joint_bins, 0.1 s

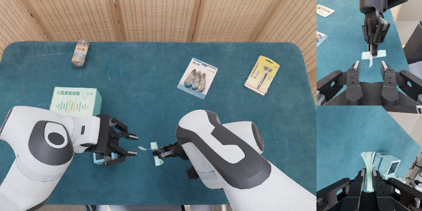R joints -18 -2 40 -152 76 137 65, 366 6 131, -4 68 -73, -45 64 62, 11. L joints -27 -18 23 -159 -59 132 83, 368 92 194, 5 -73 -68, -100 -6 0, 38. Camera 243 8 859, 37 2 -93, 8 -100 1

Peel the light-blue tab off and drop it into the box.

128 128 128 128 128 128 128 0 126 131 127 128 123 130 131 113
